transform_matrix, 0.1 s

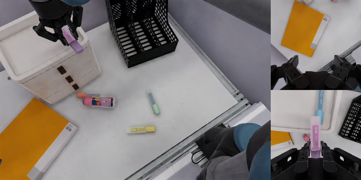R 525 -5 330, 0 0 -100, 16 -99 0, 23. L 330 307 324, -2 1 -100, -65 -76 0, 85. Camera 152 7 744, 30 -20 -93, -53 -85 1
right matrix: 0.987 0.161 0.002 0.525 0.161 -0.987 0.003 -0.005 0.003 -0.002 -1.000 0.330; gripper: 0.023
left matrix: 0.762 -0.648 -0.018 0.330 -0.648 -0.762 0.012 0.307 -0.022 0.003 -1.000 0.324; gripper: 0.085

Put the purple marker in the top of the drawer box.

right matrix: 0.996 0.090 0.003 0.610 0.090 -0.996 0.003 0.034 0.003 -0.002 -1.000 0.293; gripper: 0.000
